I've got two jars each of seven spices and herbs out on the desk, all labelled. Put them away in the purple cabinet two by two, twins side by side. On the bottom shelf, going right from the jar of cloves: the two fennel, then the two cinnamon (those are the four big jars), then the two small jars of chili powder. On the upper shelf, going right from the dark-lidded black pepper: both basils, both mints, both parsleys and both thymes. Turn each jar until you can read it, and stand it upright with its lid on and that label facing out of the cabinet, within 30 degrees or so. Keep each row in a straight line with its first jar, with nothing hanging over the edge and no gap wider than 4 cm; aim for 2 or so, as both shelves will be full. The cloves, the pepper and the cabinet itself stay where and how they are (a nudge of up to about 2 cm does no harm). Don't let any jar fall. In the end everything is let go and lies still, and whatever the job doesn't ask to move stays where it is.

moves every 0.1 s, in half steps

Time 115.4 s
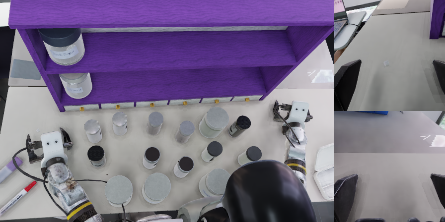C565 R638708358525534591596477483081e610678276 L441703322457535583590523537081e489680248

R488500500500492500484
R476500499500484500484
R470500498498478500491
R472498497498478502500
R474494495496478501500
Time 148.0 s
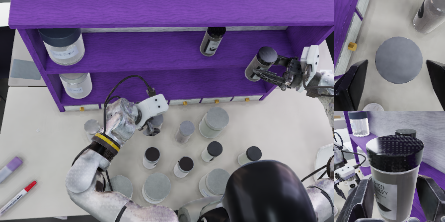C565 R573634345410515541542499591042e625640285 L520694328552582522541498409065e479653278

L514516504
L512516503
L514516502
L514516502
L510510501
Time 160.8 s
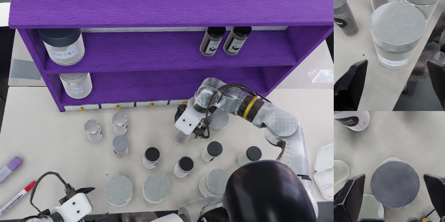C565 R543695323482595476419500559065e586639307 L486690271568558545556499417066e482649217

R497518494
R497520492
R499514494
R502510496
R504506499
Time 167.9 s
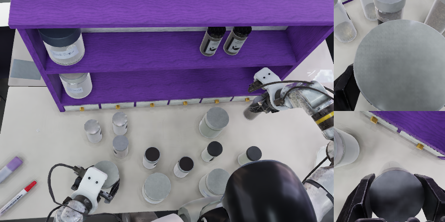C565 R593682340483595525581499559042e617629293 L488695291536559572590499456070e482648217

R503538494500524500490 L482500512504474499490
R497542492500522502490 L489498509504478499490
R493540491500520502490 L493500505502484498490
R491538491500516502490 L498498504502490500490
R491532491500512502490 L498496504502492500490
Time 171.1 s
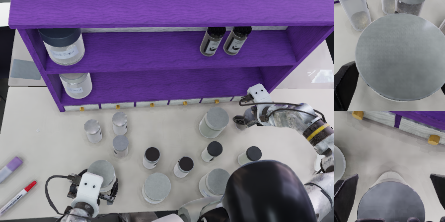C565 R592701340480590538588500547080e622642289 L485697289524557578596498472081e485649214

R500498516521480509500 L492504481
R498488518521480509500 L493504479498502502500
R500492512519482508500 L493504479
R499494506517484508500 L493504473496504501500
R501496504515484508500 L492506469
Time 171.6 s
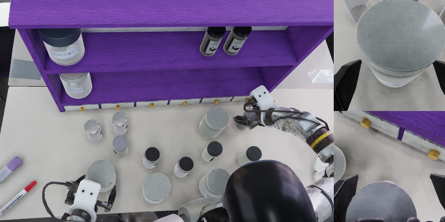C565 R592700342467583546581500558080e624643285 L484697285525558577596499471081e487648212

R500496502515486508500 L489508458496506503500
R500496502513486508500 L488508452494508503500
R504498500513488508500 L492512453492510503500
R500496502513488508500 L497514459494510503500
R504498500513490508500 L506520468494510503500
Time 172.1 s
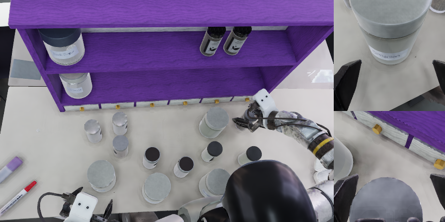C565 R590700342456575549575500566080e626644283 L483699277528561574593500464081e490647209

R506496501513492508500 L514528471492508503500
R506498499513492510500 L524534473494512501500
R504496499513492510500 L529536475496514500500
R506496499515494510500 L535530478500518498500
R506496499515494510500 L537524478502520496500
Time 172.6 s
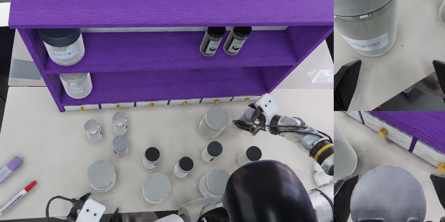C565 R590700341447567553571500571080e627646280 L488705273535562570589501455081e491649209

R506496501517494512500 L539514481507520493500
R506494501518496514500 L538508483509520491500
R504498499518496516500 L540500485511518489500
R504498497518498516500 L540498487512516487500
R504496499518498516500 L541494491514514486500
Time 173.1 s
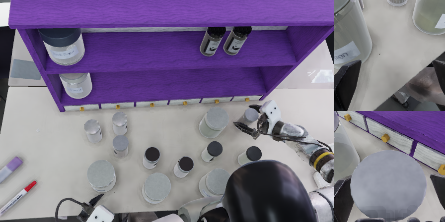C565 R590701340438553558569500573080e628650278 L496705271548552570582501443081e493654209

R504498497518498516500 L541492493514512486500
R506498497520498519500 L541488493516508484500
R509498495522498519500 L543486493516506484500
R509496495522496519500 L543480493516502482500
R509496493522496521500 L543476495516500482500
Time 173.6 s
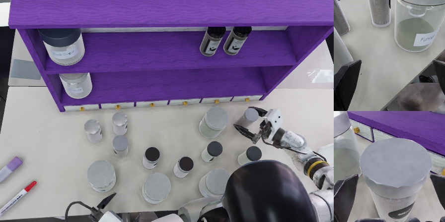C565 R590701339430534563566500575080e626658276 L504701271556537574579501439081e497657208

R509498493520494519500 L541474495516498482500
R509498495516494514500 L541474497514498484500
R512498498511494509500 L535476496512498487500
R509502495507494507500 L531480498509500489500
R509502495505496507500 L527484497507500491500
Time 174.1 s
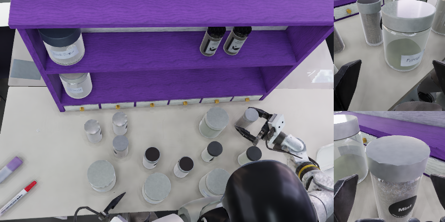C565 R590700338423520561562499578080e622665276 L510696271557525578580501440081e501658206

R507502495503498504500 L523486497505500491500
R506502497503498504500 L521488497503500490500
R504504497501496504500 L520488499503502490500
R504506497501496504500 L520488499505500491500
R506504497 L519490496503500492500
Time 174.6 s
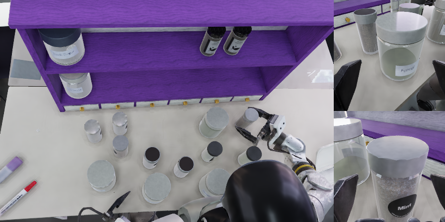C565 R590700338421514559560499580080e620668277 L513694271558519579580501441081e503658206

R506504497 L513494496
R504504497 L511498495
R502504496 L508498497
R502504496 L508500497
R502504496 L509500495
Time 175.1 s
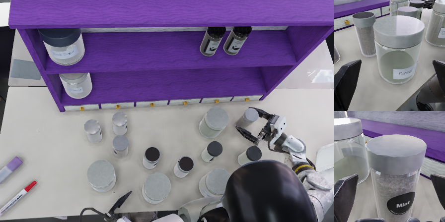C565 R590700338421514560560499580080e620668277 L514693271559518579580501440081e503658206

R502502496 L506500497
hold
hold
hold
hold
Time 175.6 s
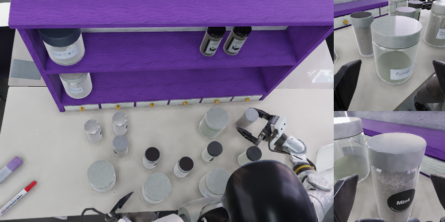C565 R591700338421515559560499580080e620668277 L515693271559518579580499440081e503658205

R500500500500500500460 L503502504
R500500500500500500460 L507504509
R500498500500500500460 L510506513
R500498500500500500460 L512504516
R500494502500500500460 L514504518
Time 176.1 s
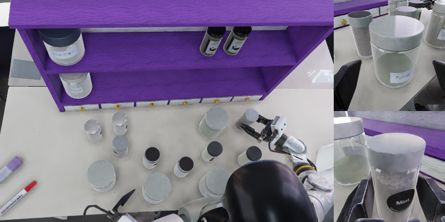C565 R591700337421515559560499580042e620668277 L516694273559518579580499440081e504659206

R500488504502500500460 L514504518
R501482506502500500460 L519508525
R499480506 L523508529
R501472508 L526510534
R501466510 L528510534
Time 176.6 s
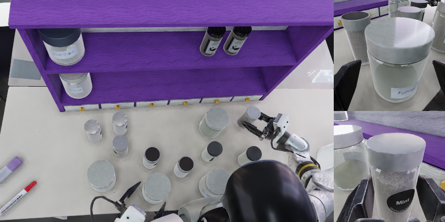C565 R591697338421515559560499580042e622665276 L520696279559518579580499440081e504663208

R496446518 L528510534
R491430525 L528510534
R489442521 L519506523
R471446521500504504490 L513502512
R463440526501508504490 L505500505
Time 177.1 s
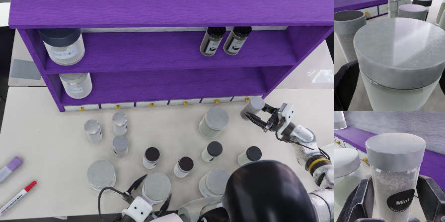C565 R589686342422516560561499579042e626657277 L524697283559519579580498440081e505666209

R448428526502508502490 L504498502
R462452517 L504496502
R453460508502508502490 L504498502
R445454507504514502490 L504498502
R441448503504512500490
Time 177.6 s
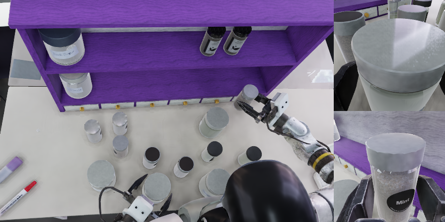C565 R580676345427516567567500574042e628650277 L525697284559519578580499440081e505667210

R436446498504514500490
R432448495502516500490
R442456495504512500490
R442456493504512500490
R440450493506516501490
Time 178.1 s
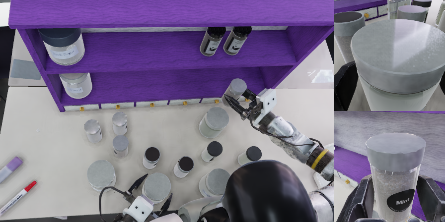C565 R568668345436517575576500565042e628646279 L525697284559518578580499440081e505667210

R445454491506510503490
R443454489504510502490
R443448491504514500490
R431440485506514503490
R436442482504516500490e464520550
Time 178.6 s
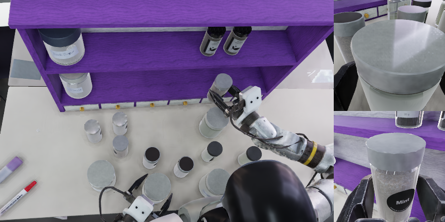C565 R555659342444516581582500557042e623647286 L525697284559518578580499440081e505667210

R436444482504516500490
R438438482504514500490
R447432489506512501490
R451434490504508500490
R459438493504506500490
